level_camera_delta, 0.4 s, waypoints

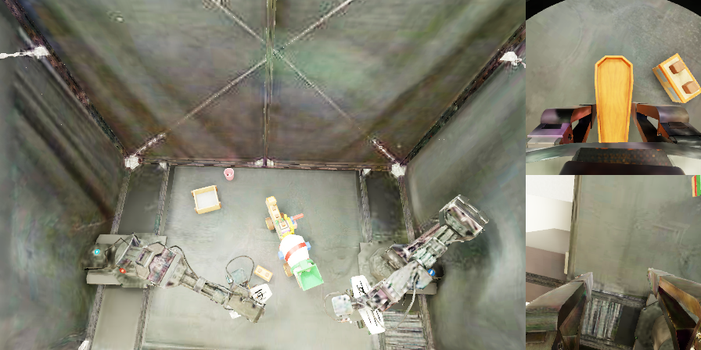R 286 1021 39, -21 96 -18, -20 14 97, 51. L -41 1200 101, -17 94 31, 87 0 49, 41. Camera 1244, 1 90 44, 100 -2 0

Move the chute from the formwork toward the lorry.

R500500500500499501501 L494514499501501501459
